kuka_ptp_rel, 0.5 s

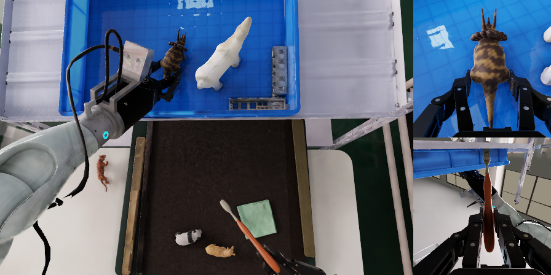R joints 16 -48 -47 68 14 -63 99, 351 -55 349, 68 73 9, -73 68 -8, 13. L joints -105 58 89 -59 113 29 -107, 743 172 345, 76 -24 -60, -35 -93 -7, 47. Camera 446 8 895, 23 11 -97, 7 -99 -10

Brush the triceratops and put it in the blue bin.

R: GRIP(0.0)
L: PTP_REL {A1 0.10, A2 0.03, A3 0.08, A4 -0.35, A5 1.17, A6 -0.08, A7 -1.26}
L: GRIP(65.1)
